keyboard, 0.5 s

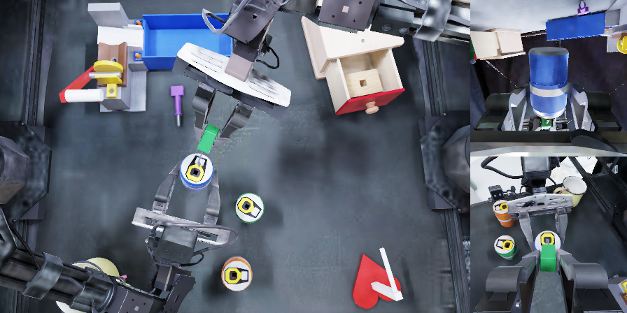R -38 505 120, -36 74 -57, -91 -14 39, 17. L -66 602 82, 24 9 97, -96 -11 25, 51. Camera 744, 0 98 18, 100 0 0

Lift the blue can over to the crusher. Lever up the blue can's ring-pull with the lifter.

R> d1 r4 w3 k3 e6 l5 x17 L> r13 w28 i4 q6 j5 x41
